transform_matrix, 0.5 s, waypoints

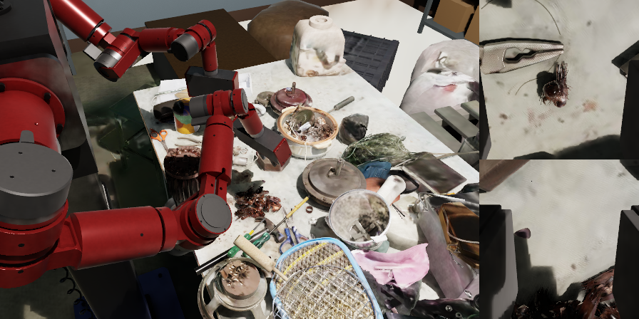R 521 -132 137, 41 18 -89, 38 -93 -1, 29. L 461 124 139, 9 6 -99, 77 -63 3, 37. Camera 131 -800 849, 30 67 -68, 91 -41 0
right matrix: 0.830 0.378 0.409 0.521 0.333 -0.926 0.180 -0.132 0.447 -0.013 -0.895 0.137; gripper: 0.029
left matrix: 0.628 0.773 0.085 0.461 0.772 -0.633 0.058 0.124 0.099 0.029 -0.995 0.139; gripper: 0.037

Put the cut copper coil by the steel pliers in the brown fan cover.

right matrix: 0.818 0.344 0.461 0.558 0.296 -0.939 0.176 -0.246 0.494 -0.008 -0.870 0.101
left matrix: 0.706 0.705 0.059 0.438 0.702 -0.709 0.066 0.098 0.089 -0.005 -0.996 0.143; gripper: 0.034
